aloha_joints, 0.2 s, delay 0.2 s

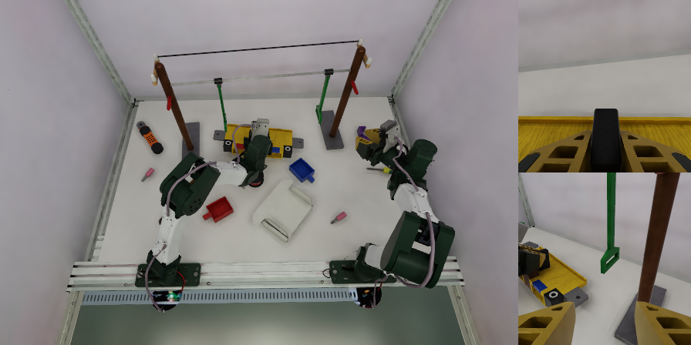R joints -24 73 36 25 -59 -10, 360 -312 229, 81 58 -11, 58 -81 -1, 37. L joints -41 124 71 35 -35 -7, 486 10 101, 96 -7 -26, -9 -99 -7, 16. Camera -172 10 950, 50 0 -87, -1 -100 -1
[-0.716, 2.167, 1.234, 0.603, -0.618, -0.122, 0.17, -0.424, 1.274, 0.625, 0.435, -1.034, -0.169, 0.40]

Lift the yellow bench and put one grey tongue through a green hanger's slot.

[-0.716, 2.134, 1.249, 0.656, -0.625, -0.123, 0.00, -0.424, 1.274, 0.625, 0.435, -1.034, -0.169, 0.40]
